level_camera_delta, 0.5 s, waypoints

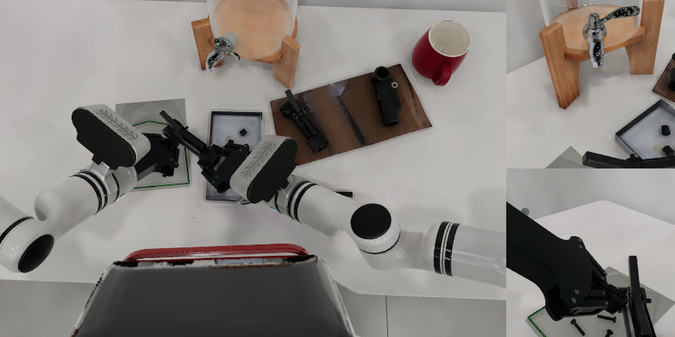R -70 726 240, -66 57 48, 62 6 78, 30. L -137 712 264, 39 71 59, 78 9 -62, 3. Camera 796, 0 96 29, 100 0 0

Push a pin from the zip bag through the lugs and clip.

R504501504501501499470 L489501487500500500499
